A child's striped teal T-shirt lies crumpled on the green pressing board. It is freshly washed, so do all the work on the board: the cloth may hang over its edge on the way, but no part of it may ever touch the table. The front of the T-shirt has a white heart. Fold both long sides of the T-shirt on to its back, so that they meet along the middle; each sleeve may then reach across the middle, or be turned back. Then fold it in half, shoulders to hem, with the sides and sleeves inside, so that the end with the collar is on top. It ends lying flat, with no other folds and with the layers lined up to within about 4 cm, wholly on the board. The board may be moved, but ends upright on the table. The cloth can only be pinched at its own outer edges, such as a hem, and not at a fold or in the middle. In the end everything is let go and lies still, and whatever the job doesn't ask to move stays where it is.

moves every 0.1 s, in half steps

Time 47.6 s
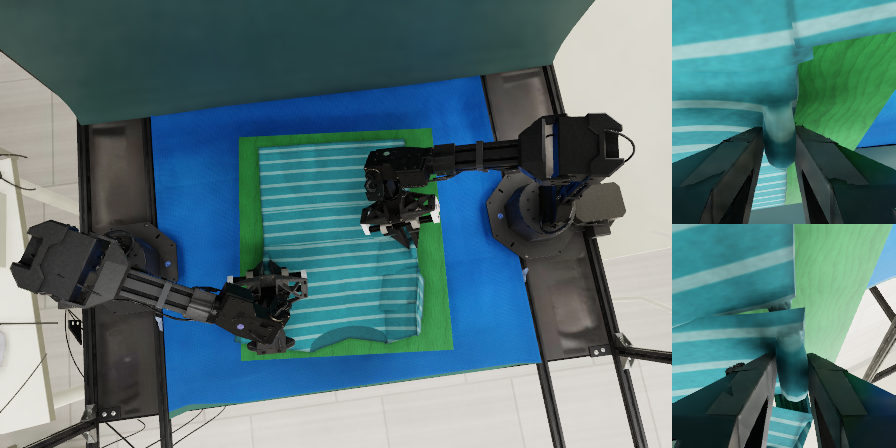C578 R542730287542573446589456509012 L465733277483581556401486490012

R498496500
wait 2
R492478499500500502490 L504474501499500504490
R484456500499500504490 L506446501501500510490
R472444498 L518428501501500510490
R464444497499500506490 L528426502499498510490
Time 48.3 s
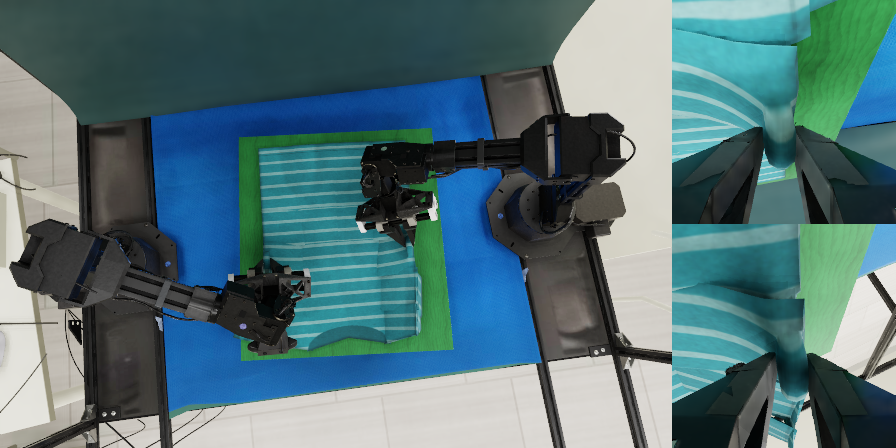C578 R538723287540574446590457509012 L467724277479580556402481491012

R456450494 L542434502499498510490
R450460493 L552446505498498512490
R445476492500498502490 L562460507500500512490
R441486492 L570470508500500512490
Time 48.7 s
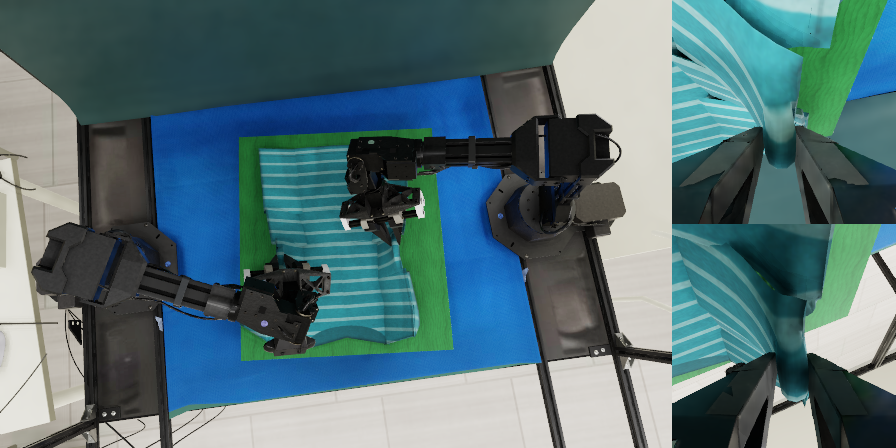C578 R529716286538575446591460509012 L476715278474579555404475491012

R437496491 L574484506500500512490
R435502491498498502490 L578492507500498512490
R439510491 L572504508501498510490
R449518493500498502490 L561512509501498510490
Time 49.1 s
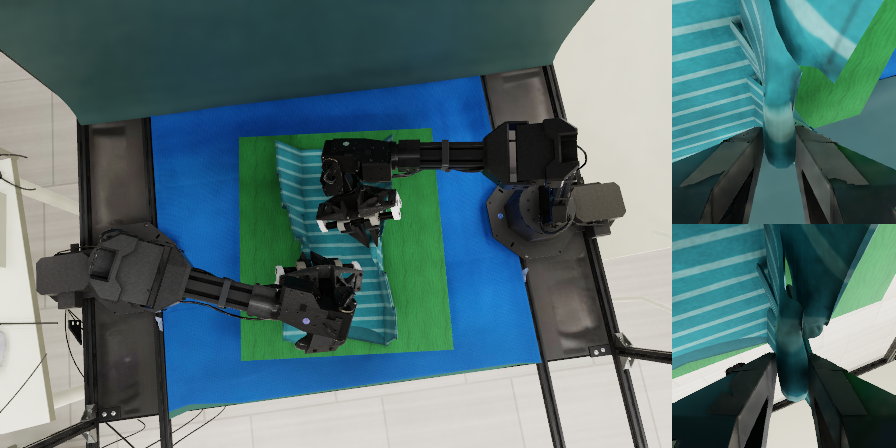C578 R519716285537575446592461509012 L488714279468578555406468491012

R458518494 L550514505501500508490
R475512494 L530510502
R478514497 L524510501
R480514495 L522510501500500502490
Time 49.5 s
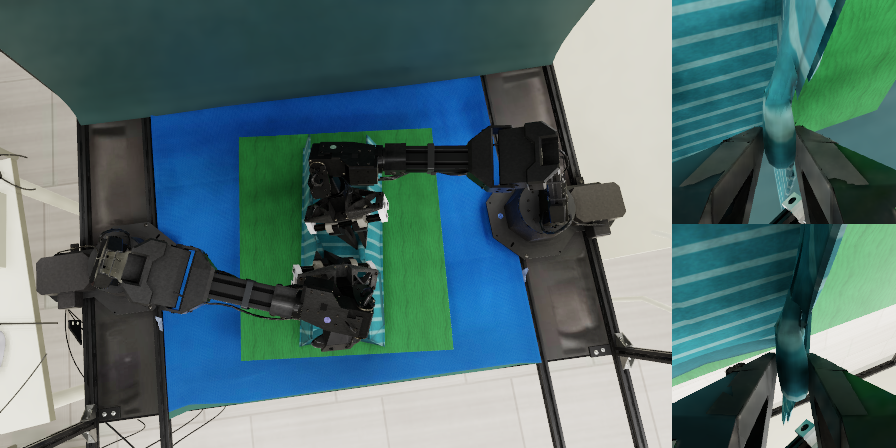C578 R514718285537576446592462509012 L494716279466577555407465491012

R482514496 L522512501
R484514498500500502490 L520510503499500504490
R486510496 L518510502
R484510496 L516510502
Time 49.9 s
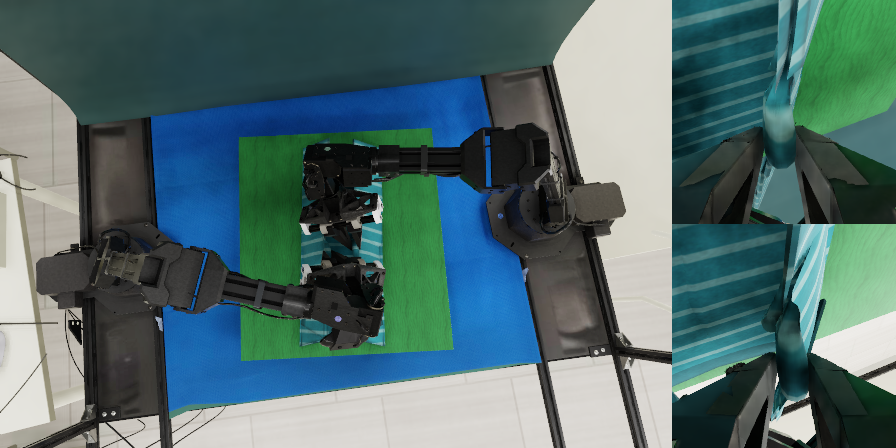C578 R511719284536576446592462509012 L497718280465576554407463491012

R486512496 L516508504502500502490
R487512494 L514508502
R493508495 L508504501
R493504495 L506502501
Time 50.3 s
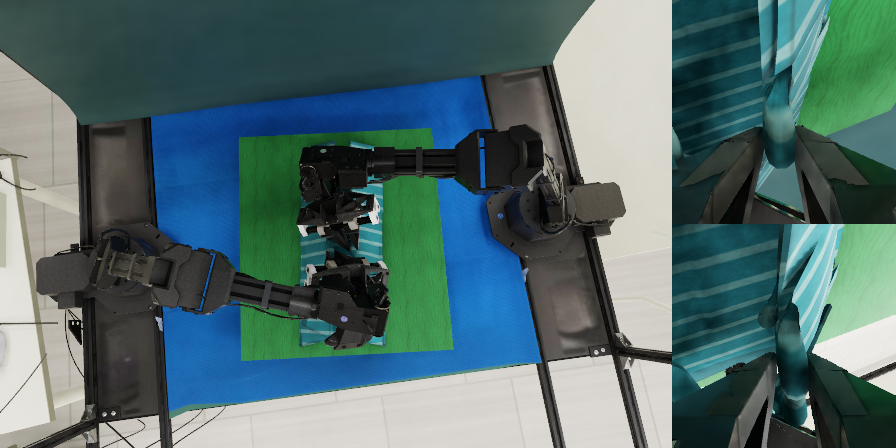C578 R510720284537575446592462510012 L499719280463575555408462491012

R492502497 L506498503
R492504497 L506498503
R494504497 L506500503
R494502497 L504500503
R494502499 L504500503
R494502499 L504498503
R494502497 L504498503
R494502497 L504500503
R496502497 L503498505
R496502499 L504498503
R494502501 L504498503
R496502499 L503498505
R496500501 L503498505
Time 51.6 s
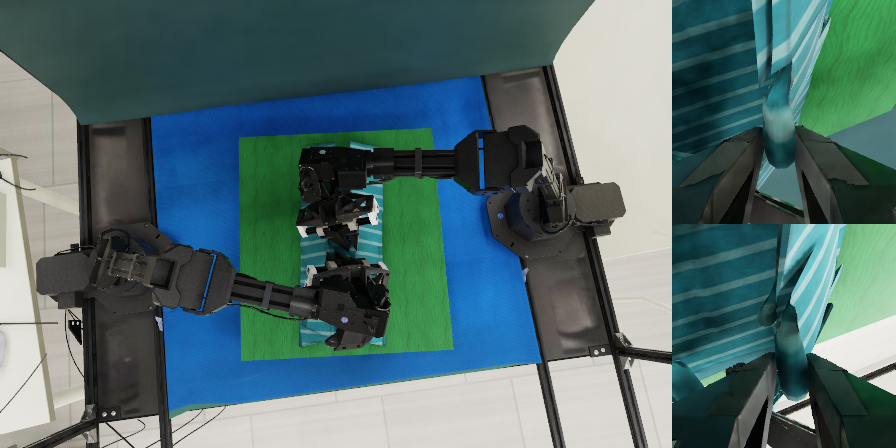C578 R510721284537576446592462510012 L499719279463575555408461491012

R494502501500502502515 L503498505500500500515
R496500499498502502515 L503498505500500500515
R498502500498502500511 L501498504500498500512
R506500503
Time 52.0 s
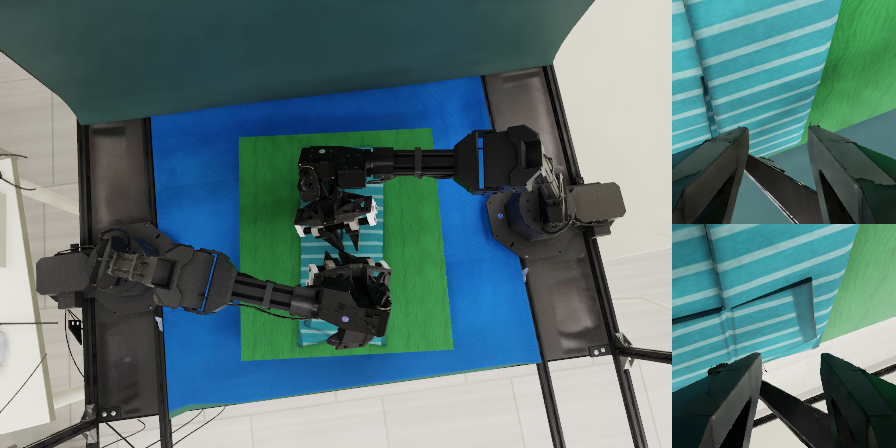C578 R509721284535576445593464509024 L500719280464576555408463491025

R506500501
R504502501
R504500501
hold
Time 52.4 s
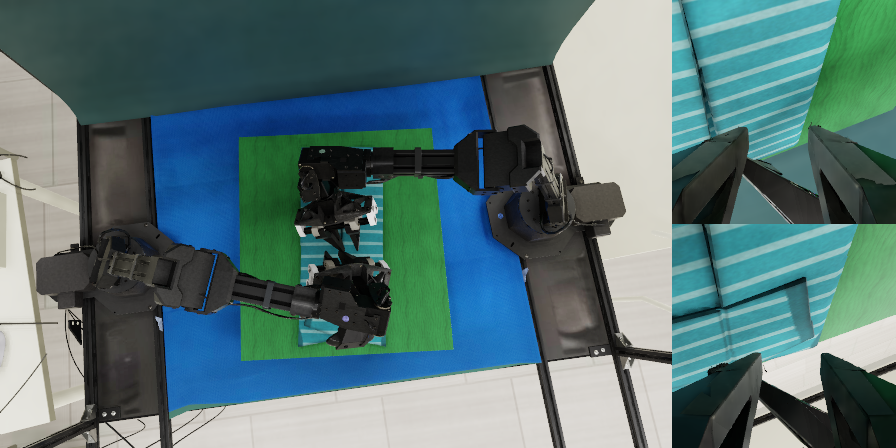C578 R509721284536576445592463509024 L499719280464576554408462491025

hold
R529494494502496502500 L473494488498498498500
R556488488503494505500 L447488474499494496500
R571474482505492511500 L428476464497492492500
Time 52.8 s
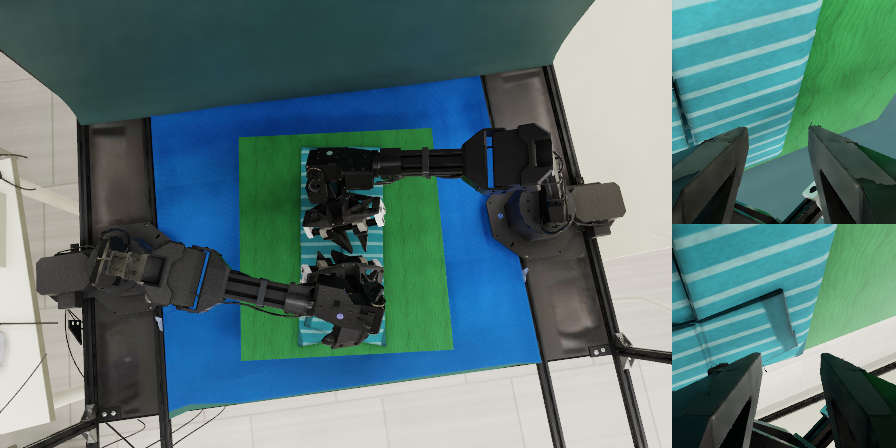C578 R513721283537575446592462510024 L496720280462576553408462488025

R577470472506488515500 L422470451494490487500
R575474470510484518500 L421474441492488485500
R562480472508486517500 L437480449492488485500
R553486471509482519500 L446486452490482482500
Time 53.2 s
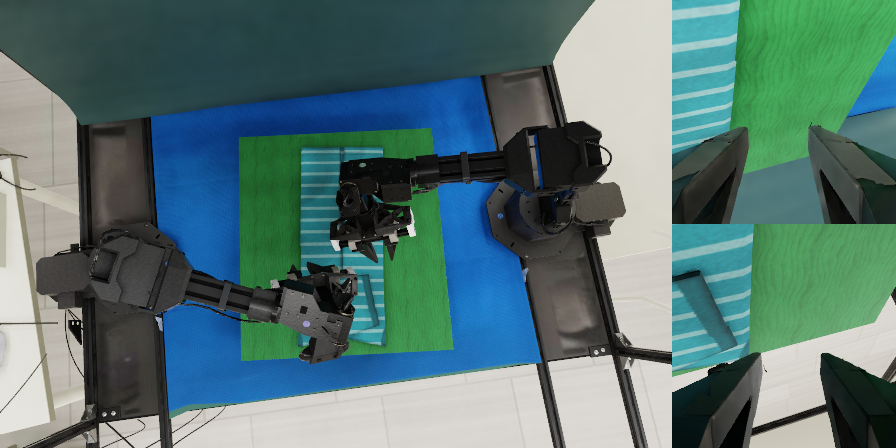C578 R526717278534581452594469515024 L483715272464581546407470480025

R546490472513478524500 L448490450489476478500
R536494471516474527500 L458492454485472476500
R527494469516472529500 L470494455486470474500
R518498472516472529500 L478498456486470474500
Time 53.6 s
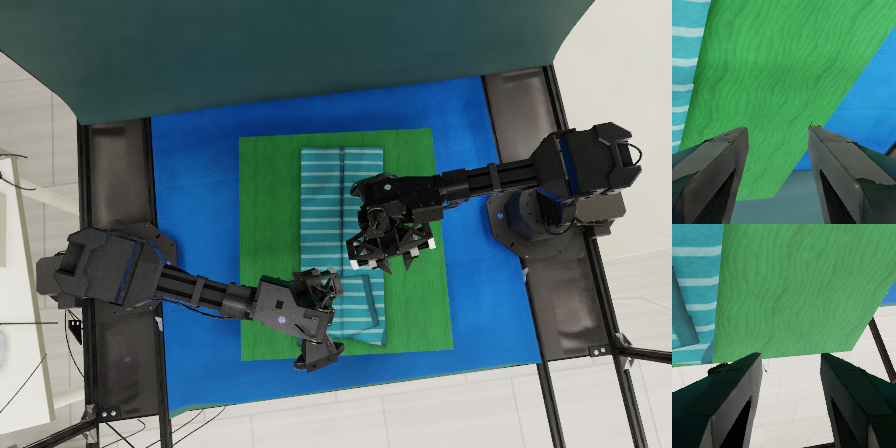C578 R531716273529588461595480525024 L478714268468588536408481465025

R514498474516474531500 L482500459486470474500
R511500477516474531500 L485500462484468473500
R509498477516472531500 L485500462484468473500
R507500477516472529500 L487500464486468472500
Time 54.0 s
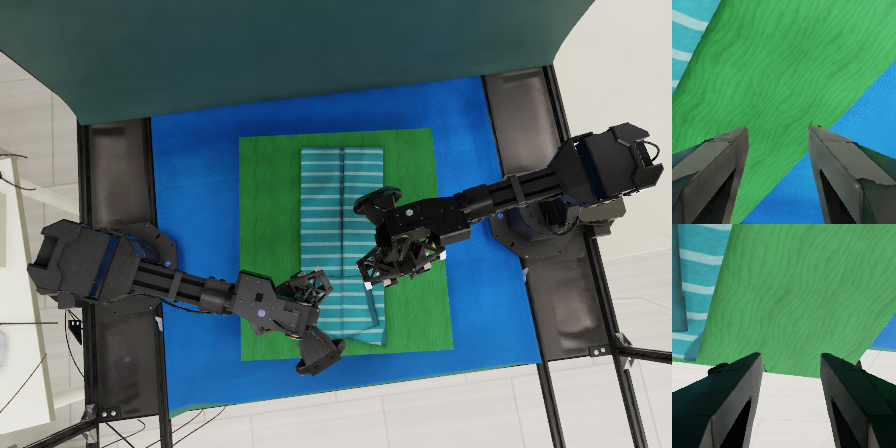C578 R534716268517595474592494539024 L475714262479595521416493446025

R505500477516472529500 L487502466486468472500
R501500476516472529500 L491504466486468474500
R499502476516472531500 L493504463486468474500
R497502475516472531500 L499506464484466473500
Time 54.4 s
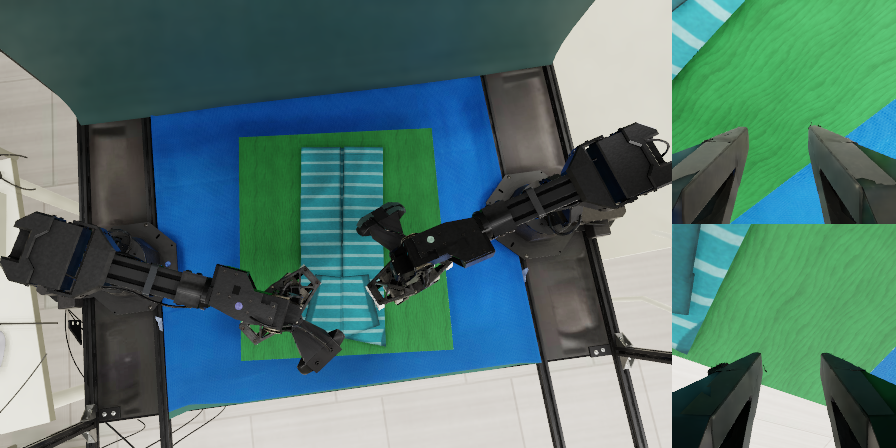C578 R534716263505599484586504552024 L475715258492599510430502429025

R491502475516472531500 L501506464484468473500
R489502474516472529500 L503508464484468473500
R486502474518470531500 L505508464486468474500
R486502474518470531500 L507508463486468472500
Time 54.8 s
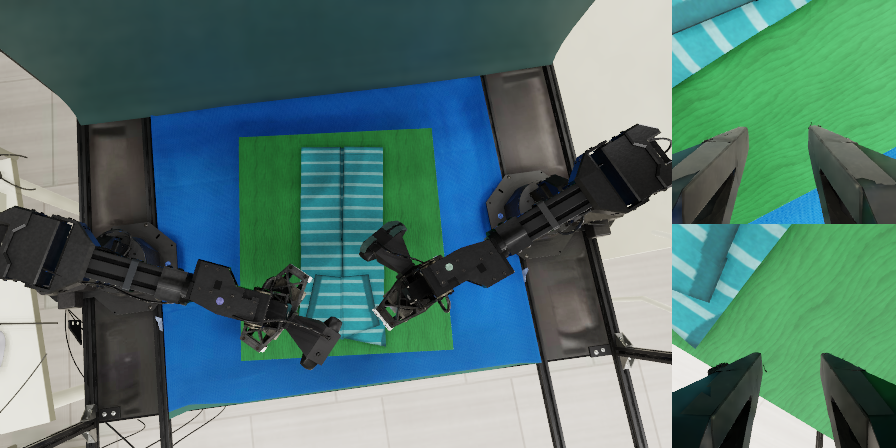C578 R533717259493599492577511563024 L476715255505600503445505417025

R486502474518470531500 L506510460486470474500
R484502473516470531500 L507508463486470474500
R484500473516470531500 L507510465486468474500
R482500473516472531500 L509510465486468472500
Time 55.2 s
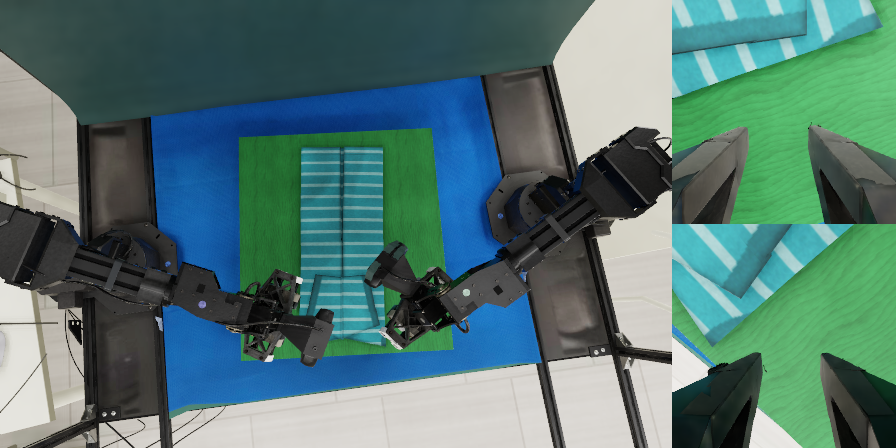C578 R530718253476597499563516576024 L478716250523597497468505405025

R482500473518472531500 L511512465486470472500
R478506473518472531500 L513518465486470472500
R474512470518472531500 L515520466486470472500
R472520468518470529500 L517526468486470472500
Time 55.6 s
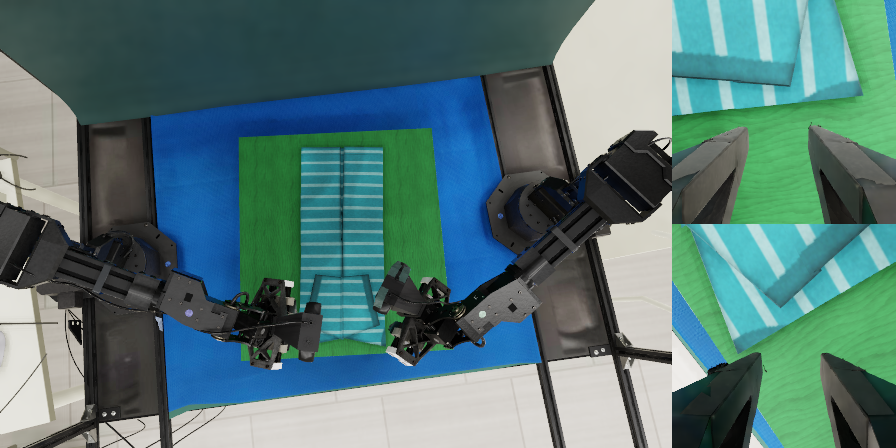C578 R528718249462592502550519585024 L481718247538592497487502401025

R470526468518470529500 L521528467486470472500
R470526470516474527500 L521528469487474474500
R474524472515476524500 L516526472491478479500
R479520477515480520500 L512530475494484485500
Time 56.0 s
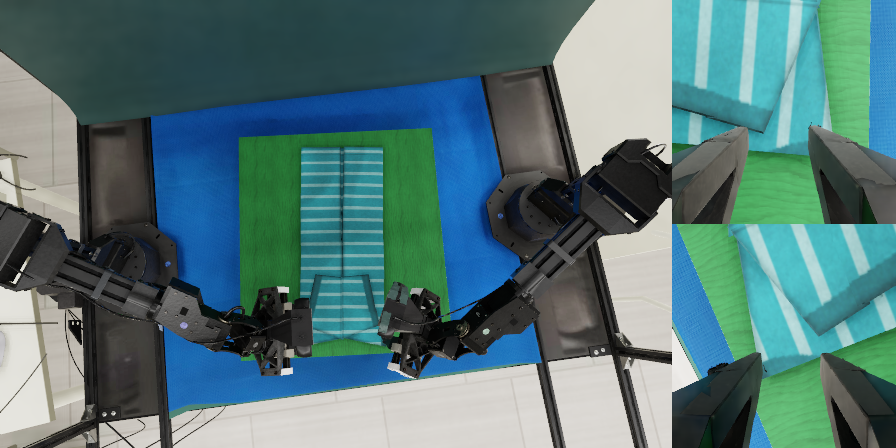C578 R523722243447585503534518593024 L485722243555584499509493401025

R486516486510486514500 L505524480497492492500
R488512488510488512500 L502524482497496494500
R486512486509488511500 L503524480497494494500
R486514484510486512500 L503526478497492492500
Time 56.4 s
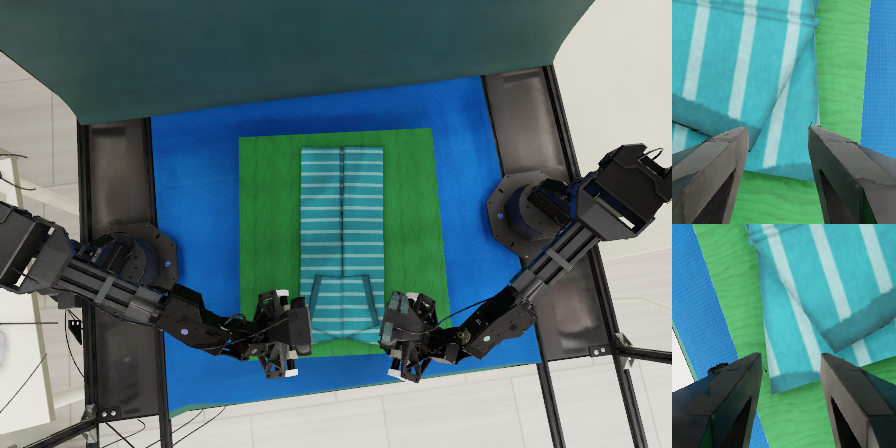C578 R521724241442581503528516595024 L487723242560580501516490402025

R488514484509484511500 L501526478497494492500
R488510484508486513500 L501526478497494492500
R490512486509488511500 L501524482497496495500
R493508491507490507500 L498520484
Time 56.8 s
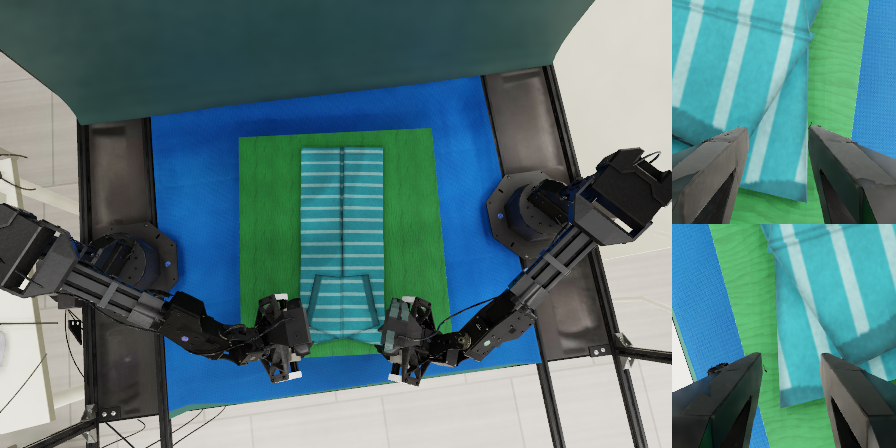C578 R520725240437578503522515596024 L489725241564577503521486403025

R497506494506492503500 L494516485
R496504497504496503500 L492516485
R496502497504496503500 L492516485
R496504497506496503500 L492514485
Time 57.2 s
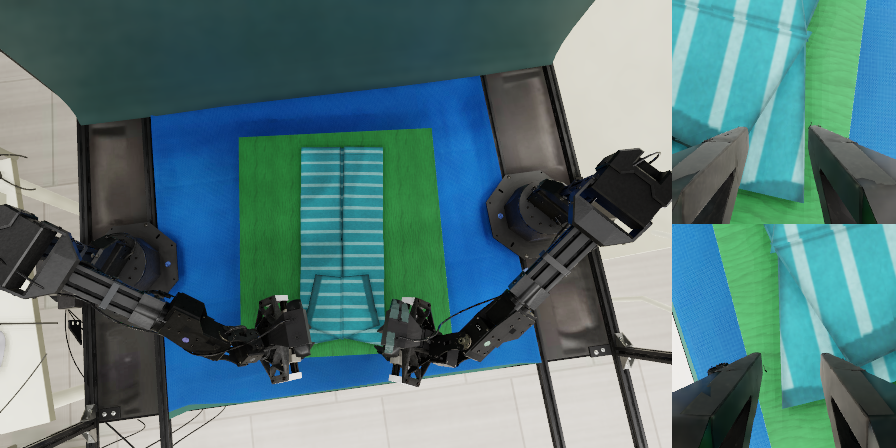C578 R520725239437578502522514597024 L489726240564577502520486403025

R496502497504496503500 L493512489
R499502496 L497506494
L498504498
hold
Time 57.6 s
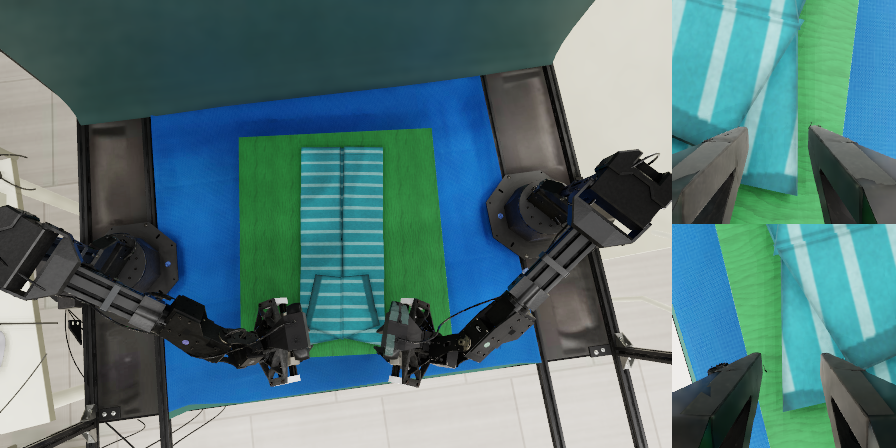C578 R519725239436577503520514597024 L488727239563578502520486403025

hold
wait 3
R498516500 L499514496
R498530498502498500500 L497526492
R499534496 L495532489502502500500
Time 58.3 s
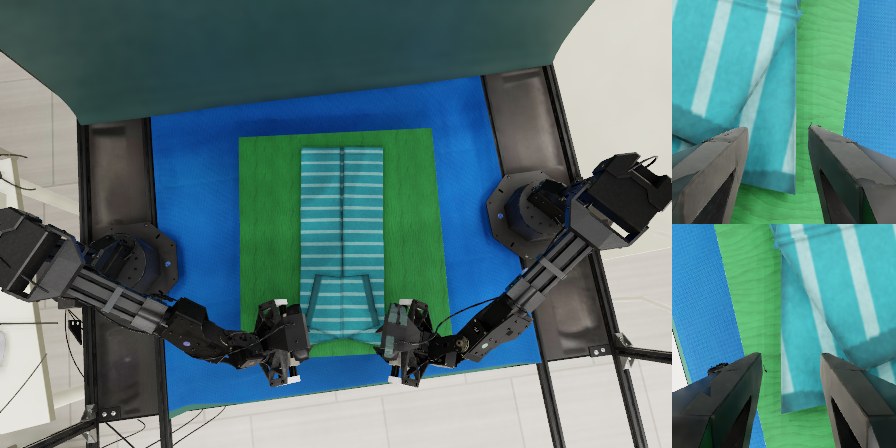C578 R519728239436577503519513597024 L488730238563578502520486403025

R499528496 L495528489
R499516496 L497518494
R498514498 L498514498
R500514500 L500514500
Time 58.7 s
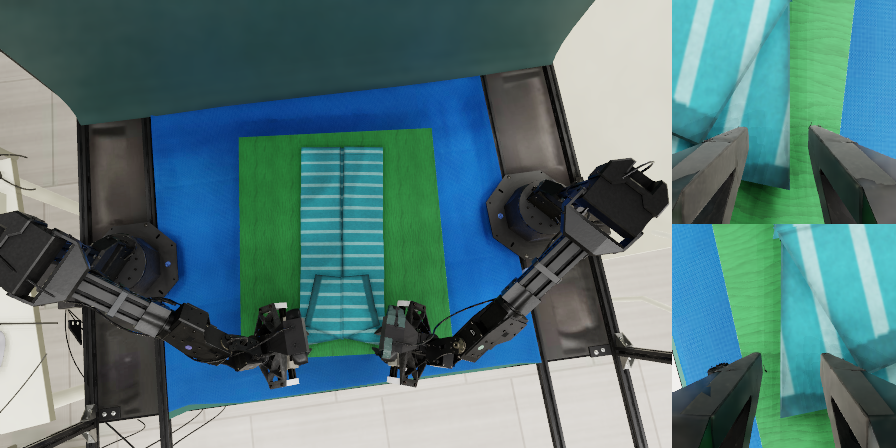C578 R519732238436577503519512597024 L487733237563578502519487403025

R500518500 L498518500
R500516500 L498518500
R500516500 L498518500
R500512500 L498516502
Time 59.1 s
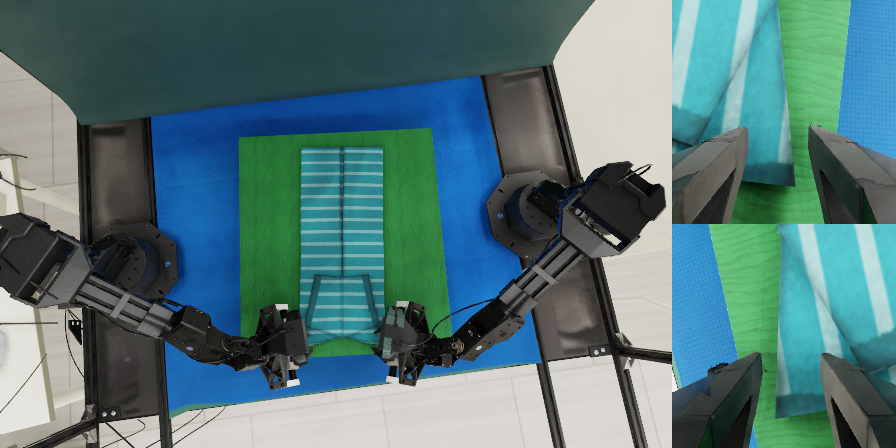C578 R519734238436577502518513597024 L488734236564577501518486403025

R500506502 L495516503
R502508502 L495514505
R503508505 L493516505
R503506505 L493516505
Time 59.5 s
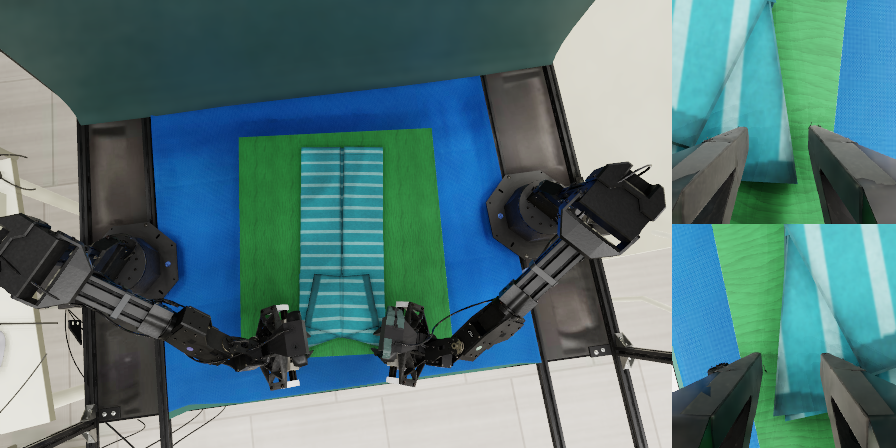C578 R519734237435576502518513598024 L488734236565576501518486403025

R501506504 L493516505
R501506504 L495512505
R504506503 L495512505
R502504502 L495512505
R502504502 L495512505
R502504502 L495512505
L495512505
L495512505
L495512505
L495512505
L495512505
R500508500 L495512505
R500514500 L495512505
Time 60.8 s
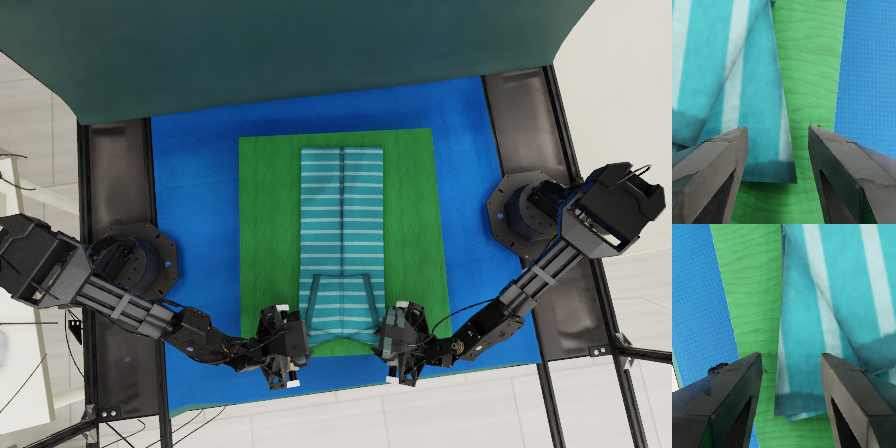C578 R519735237435576502519513597024 L488734236565576501518486403025

R500514502 L495512505
R502514502 L495512505
R503512505 L493514507
R503512505 L495512505
R503514505 L495512505
R503512505 L495512505
R502512502 L495512505
R503514505 L495512505
R503512505 L494512503
R503512505 L495512505
R503512505 L495512505
R503512505 L495512505
R503512505 L495512505
R503512505 L495512505
R503512505 L495512505
R502512502 L495512505
R503514505 L495512505
R503512505 L495512505
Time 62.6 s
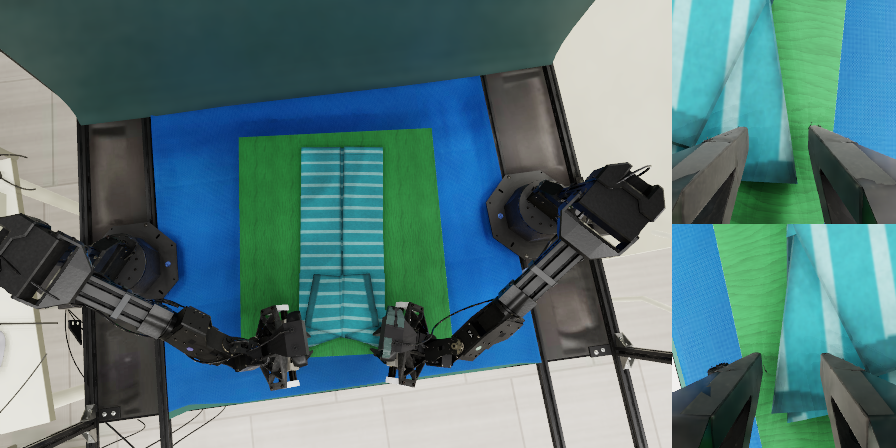C578 R518735237435576502518514597024 L488734236565576501518486403025

R503498505503500496476 L495498505502500502475
R503486505503500496476 L493488507502500502475
R502488502500500498487 L495488505500498502487
R498486500498500500489 L497488504500498500489
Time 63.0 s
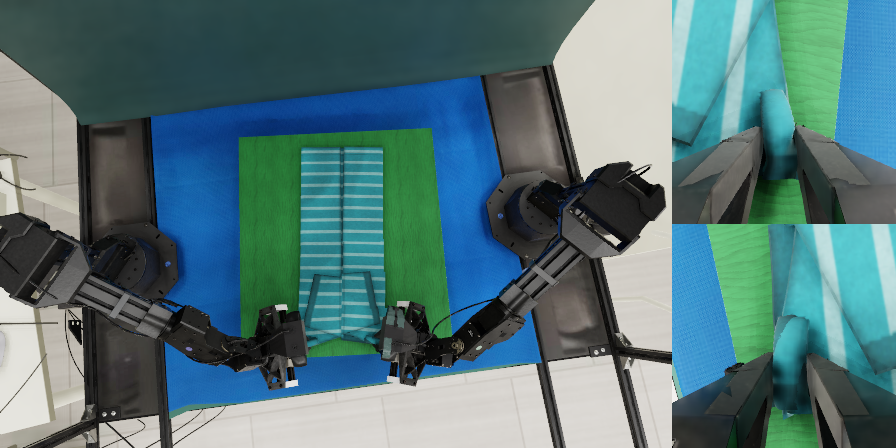C578 R519735238436577502518512598012 L487734236563577501518487402012

R496488499498500500489 L501488504500498500489
R496486499498500502489 L501490504500500500489
R496488499 L501490504
R494488499 L504488503
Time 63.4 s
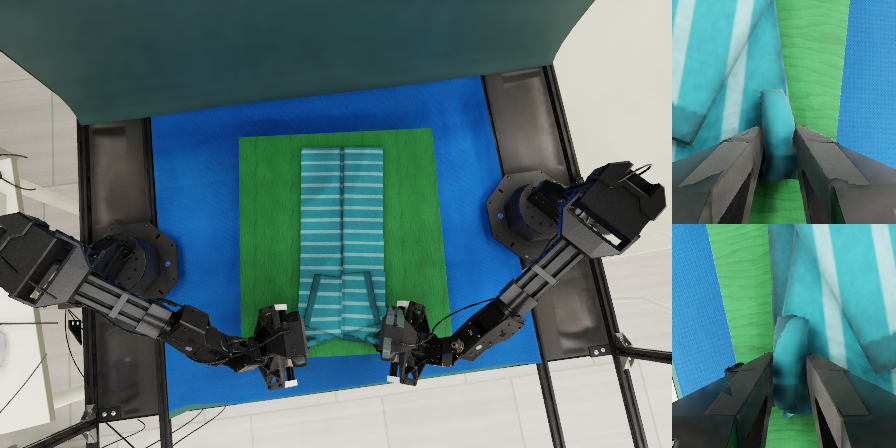C578 R520735238437577502518512598012 L486734236563578501517487402012

R496488499 L504490503
R496490497 L503492505
R496490497 L504492503
R496490497 L506492503
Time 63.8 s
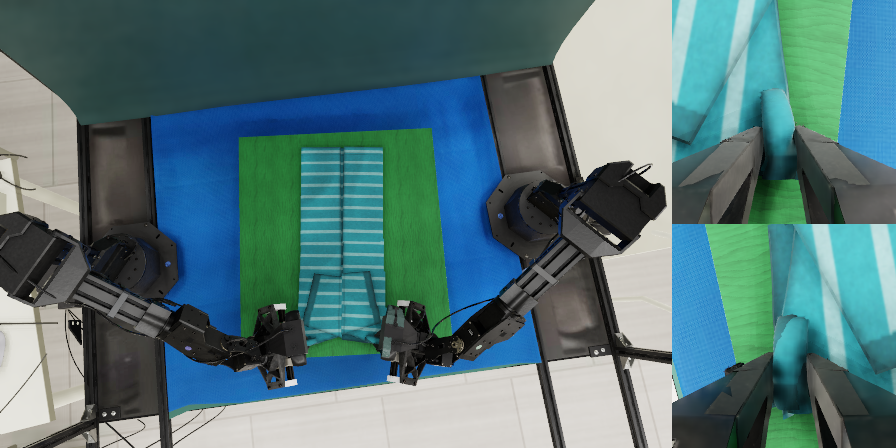C578 R520735238437578502519512598012 L486734236562578501518487402012

R496490497 L504492501
R496492497 L502496500
R496492497
R498492498 L502498498
R498494498
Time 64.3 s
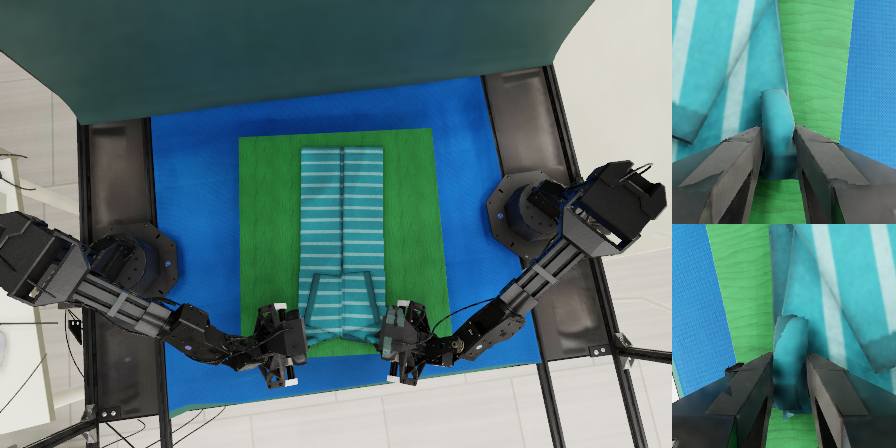C578 R520734238437577502519512597012 L487733237563578501518487403012

R498494498
hold
hold
hold
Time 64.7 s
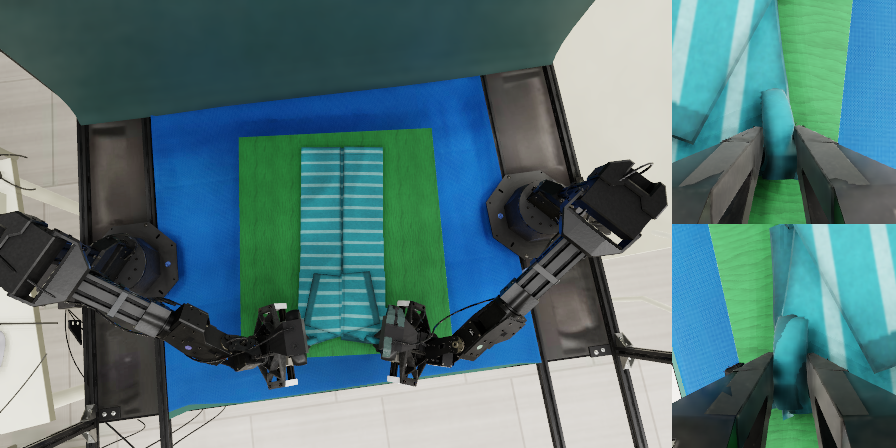C578 R519734238436577502519513597012 L487733237563578501518487402012

hold
R499456508490500497490 L501454508490500503490
R498410514481498493490 L501408518481500505490
R498382530473500492490 L501376535473498506490
